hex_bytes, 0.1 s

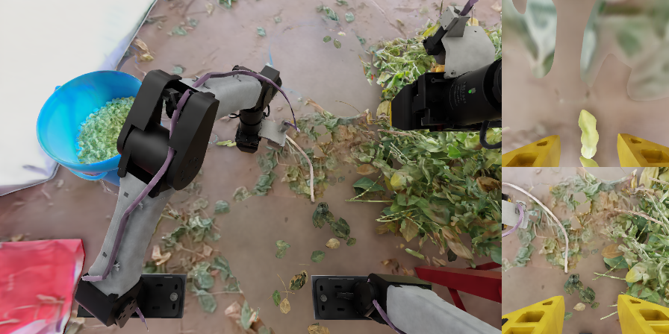R 249 305 200, -2 93 36, 100 1 3, 37. L 0 629 321, -1 100 -1, -21 -1 -98, 38. Camera 648, 0 93 35, 100 0 0

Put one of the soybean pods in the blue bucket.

8008008008008008009947FD7F77EC81A7F9800E8E
